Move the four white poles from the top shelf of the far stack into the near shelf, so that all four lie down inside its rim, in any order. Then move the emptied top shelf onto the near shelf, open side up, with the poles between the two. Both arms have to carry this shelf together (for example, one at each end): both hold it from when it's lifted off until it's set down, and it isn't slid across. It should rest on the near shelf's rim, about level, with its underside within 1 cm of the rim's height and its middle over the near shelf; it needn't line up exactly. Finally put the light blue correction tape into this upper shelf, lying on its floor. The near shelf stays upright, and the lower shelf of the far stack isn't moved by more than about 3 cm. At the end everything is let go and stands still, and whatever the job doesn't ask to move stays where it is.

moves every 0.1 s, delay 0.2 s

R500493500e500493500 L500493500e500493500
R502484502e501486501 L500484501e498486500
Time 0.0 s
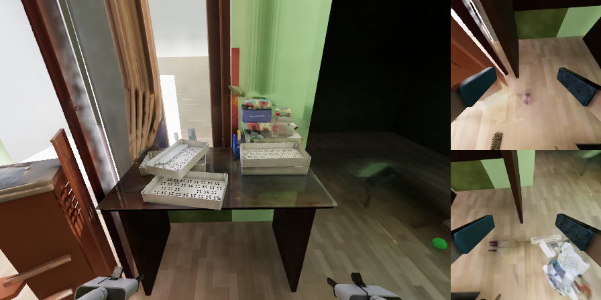C526 R609704367502567574600501496094e607648239 L399703374501567574600503496094e390648246 E500528

R502480502e501482501 L500480501e498482500
R501481501e500482501 L500481501e499482500
R501481502e500482501 L501481501e499482500
R501480502e500481501 L501481501e499481500
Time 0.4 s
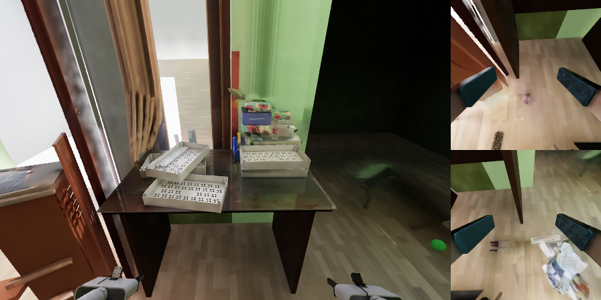C526 R609704367502567574600501496094e607650239 L399703374501567574600503496094e390649246 E500528

R501480501e501481501 L500481501e499481500
R501481501e501482501 L500480501e499482500
R501481501e500482501 L500481500e499482500
R501481501e500482501 L500481500e499482500
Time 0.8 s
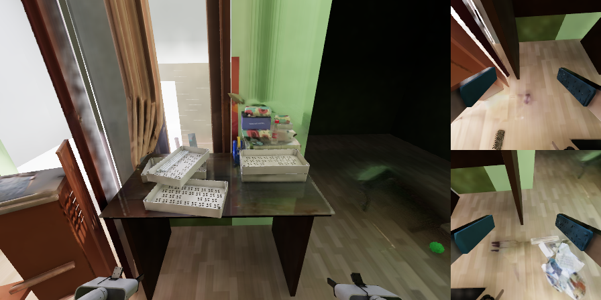C526 R609704367502567574600501496094e607650239 L398703374501567574600503496094e390649246 E500528

R501481502e500482501 L500481501e499482500
R501481502e501482501 L500481501e499482500
R501480501e501482501 L500481501e499482500
R501481501e500482501 L500481501e499482500
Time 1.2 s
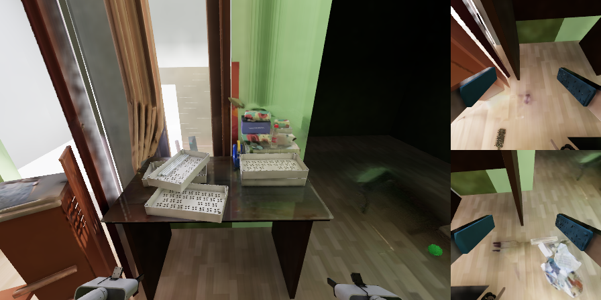C526 R609704367502567574600501496094e607650239 L398703374501567574600503496094e390650246 E500528

R501481501e500482501 L500481501e499482500
R501481501e500482501 L500481501e499482500
R501481501e501482501 L500481501e499482500
R501480502e501481501 L501481500e499481500
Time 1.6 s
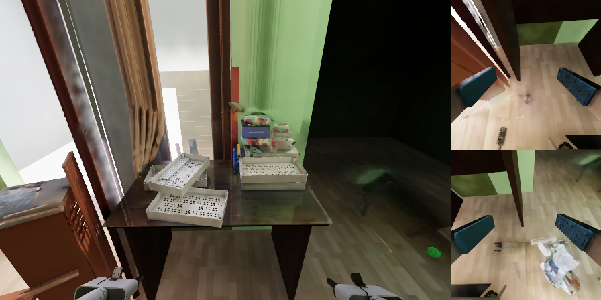C526 R609704367502567574600501496094e607650239 L398703374501567574600503496094e390649246 E500528

R501481502e500482501 L501481500e499482500
R501481501e500482501 L500481500e499482500
R501481501e500482501 L500481500e499482500
R501481501e501482501 L500482500e500482500
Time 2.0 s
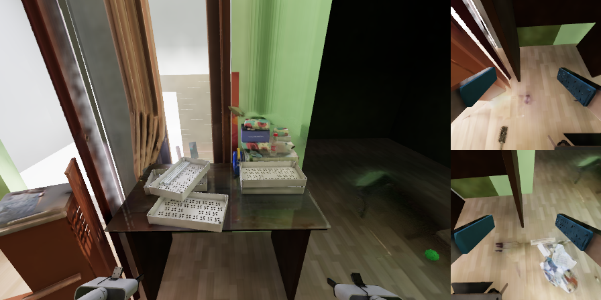C526 R609704367502567574600502496094e607650239 L399703374501567574600503496094e390649246 E500528

R501480502e501482501 L500482501e500482500
R501481501e500482501 L500481501e500482500
R501481501e500482501 L500481500e499482500
R501481501e500482501 L500482500e499482500
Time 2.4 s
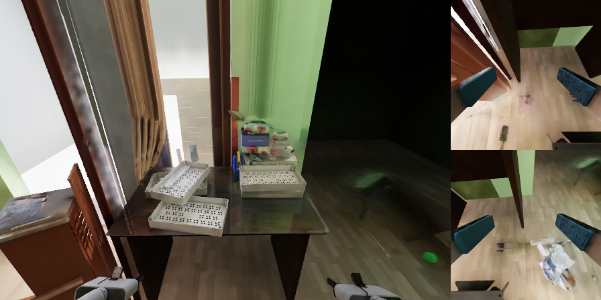C526 R609704367502567574600502496094e607650239 L399703374501567574600503496094e390650246 E500528

R501481502e501481501 L500482500e500482500
R501481502e501481501 L500481500e500481500
R502480501e500482501 L500481501e499482500
R501480501e500482500 L500481501e499482500
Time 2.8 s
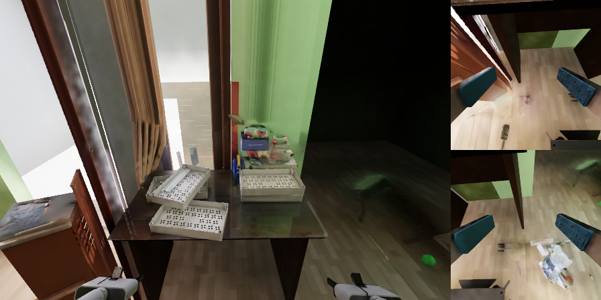C526 R609704367502567574600502496094e607650239 L399703374501567574600503496094e390650246 E500528

R501481501e501482501 L500481500e500482500
R501481501e501482501 L500482500e500482500
R501481501e500482501 L500482500e500482500
R501481501e500482501 L500481500e499482500
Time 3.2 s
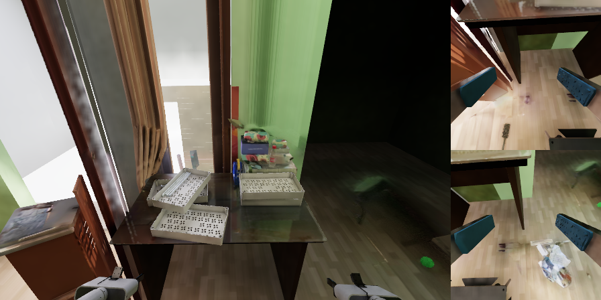C526 R609704367502567574600502496094e607650239 L399703374501567574600503496094e390650246 E500528

R501481502e500482501 L500482500e499482500
R501481502e501482501 L500482501e500482500
R501481501e501482501 L500481501e500482500
R501481501e500482501 L500481500e499482500
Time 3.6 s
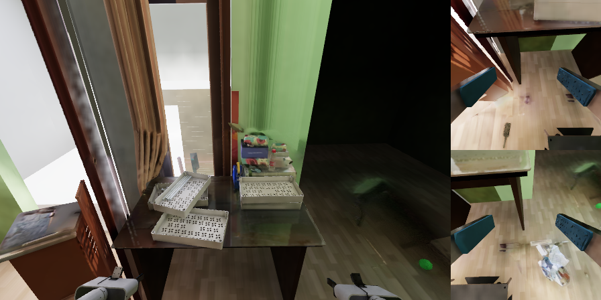C526 R609704367502567574600502496094e607650239 L399703374501567574600503496094e390650246 E500528

R501481501e500482501 L500481500e499482500
R501481501e501481501 L500482500e500481500
R502481501e501481501 L500482501e500481500
R502480502e500482501 L500481501e500482500
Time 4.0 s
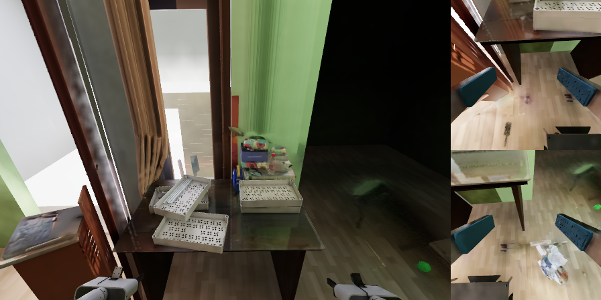C526 R609704367502567574600502496094e607650239 L399703374501567574600503496094e390650246 E500528

R501481502e500482501 L500481500e500482500
R501486501e500487501 L500486500e499487500
R501492501e500494500 L500494500e499494500
R501497501e500498501 Le500498500
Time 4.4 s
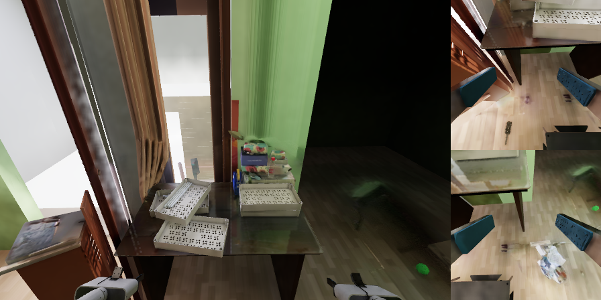C526 R609704367502567574600501496094e607650239 L399703374501567574600503496094e390650246 E500528

R501499501e501498501 Le500498500
R501499501e501498501 Le500498500
R501498502e500498501 Le500498500
R501498502
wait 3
E420619
E420619
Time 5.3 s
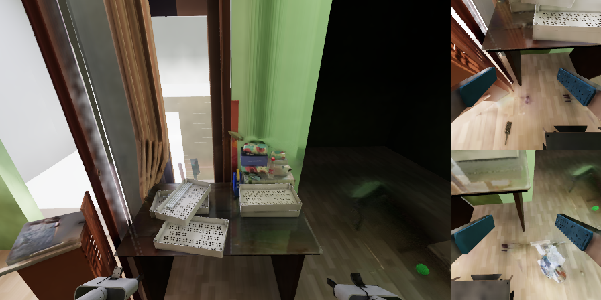C526 R609704367502568574600502496094e607650239 L399703374501567574600503496094e390650246 E496534

E462577
E495522
hold
hold
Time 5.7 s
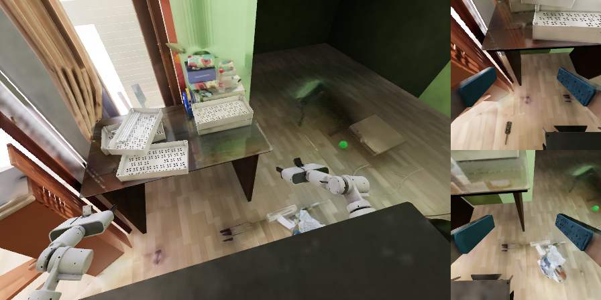C550 R568698388481567571597502524094e602644265 L365697336480567571597503524094e392644211 E484552

R489496494498496498500 L512497504498502500500
R478492489496492497500 L524494508495504500500
R463486482493486495500 L540489513492508499500
R452482475491481493500 L553486517489510499500
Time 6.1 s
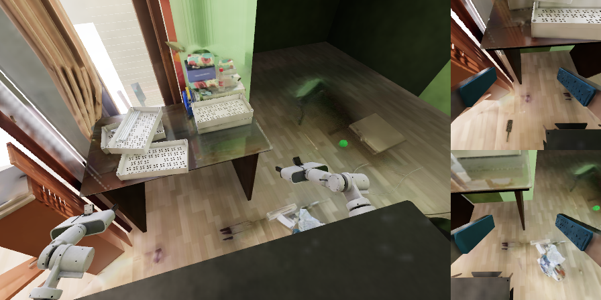C550 R562696385478572566595500532094e601643268 L371696337483571568598504519094e393643216 E484552

R447479474491479492500 L559484519489511499500
R446479473491479492500 L560484520489511499500
R446478474490479492500 L560484520488511499500
R445478474490479492500 L560483520488512499500
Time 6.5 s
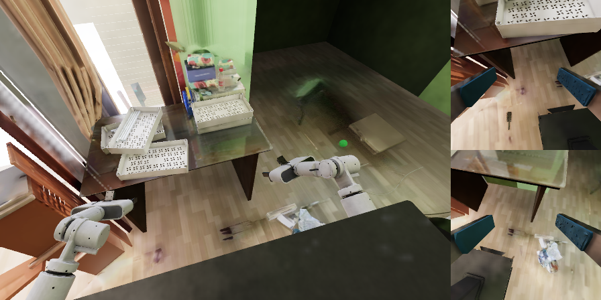C550 R543689375470581549583497556094e597641278 L393690344493581559600505505094e396641231 E484552

R445477474491479492500 L560483520488512499500e508476556
R446478474491479493500 L561483520488511499500e507470557
R459482481493484495500e472480533 L558482519489511500500
R470486487495489496500e479483524 L558482519489511500500
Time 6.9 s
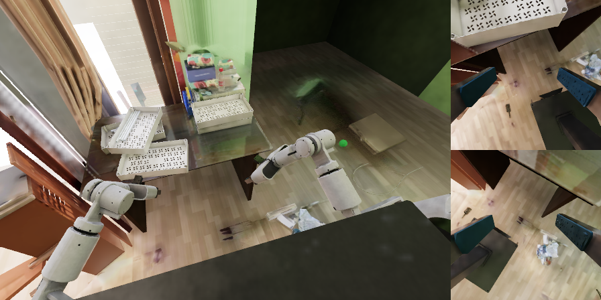C550 R517679363467591525558499581094e585635294 L422684352504591541599503485094e404630255 E484552

R486493493498495498500 L545486515492508499500
R495497498 L533488512494506499500e501468533
L517494506497503500500e493480520
L502497504
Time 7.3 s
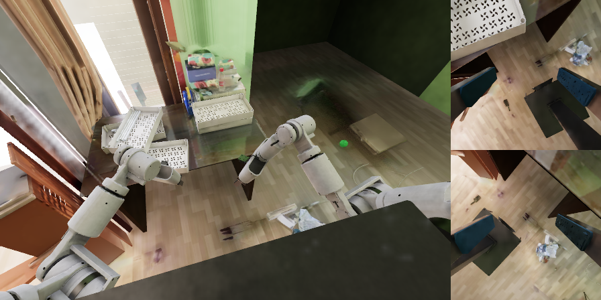C550 R512676361468593520552500585094e580631301 L440679357509595530596499473094e409619270 E484552

hold
hold
hold
hold
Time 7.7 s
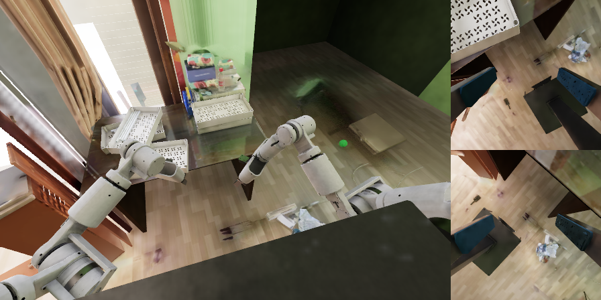C550 R512676361468593520552500585094e579631301 L440678358509595530596500473094e407616273 E484552

B505500501
B510501502
B515501503
B518501504
B519502504
B519502504
B519502504
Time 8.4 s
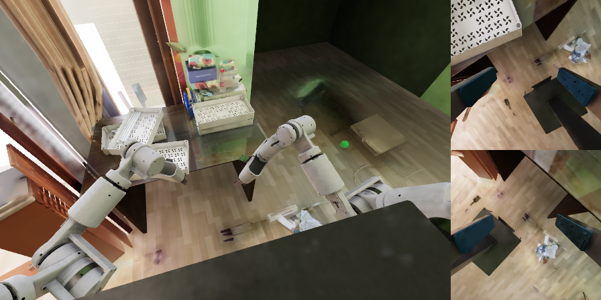C550 R512676361468593520552500585094e580631300 L440678358509595530596500473094e408616273 E484552

B519502504
B519502504
B519502504
B519502504
